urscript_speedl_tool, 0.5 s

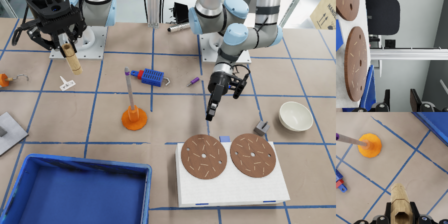R -248 449 446, 0 100 0, -80 0 -61, 29. L 182 639 362, -32 -2 -95, 1 -100 2, 30. Camera 813, 5 86 50, 100 -6 0

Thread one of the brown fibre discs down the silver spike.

speedl(in_tool([0.013, -0.012, -0.038, 0.00, 0.00, 0.00]), a=5) # right
rq_move(254) # right
speedl(in_tool([0.000, 0.000, 0.001, -0.01, 0.00, -0.01]), a=5) # left
rq_move(167) # left
